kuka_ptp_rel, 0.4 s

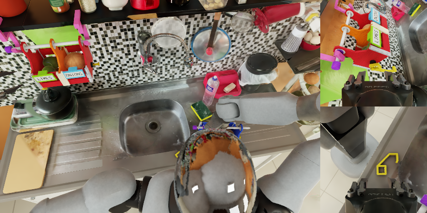R joints -111 -67 65 119 54 3 -45, 280 -70 182, -24 23 -94, 70 72 0, 50. L joints 0 35 16 -71 -61 -37 85, 293 630 589, 83 -40 -39, -48 -15 -86, 49. Camera -108 80 1127, 54 7 -84, 12 -99 0

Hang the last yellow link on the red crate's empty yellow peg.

R: PTP_REL {A1 -2.14, A2 -1.55, A3 0.69, A4 -1.76, A5 -0.12, A6 0.37, A7 0.43}
R: GRIP(51.0)
L: PTP_REL {A1 0.07, A2 0.07, A3 0.02, A4 0.01, A5 -0.08, A6 -0.05, A7 -0.03}
L: GRIP(49.2)
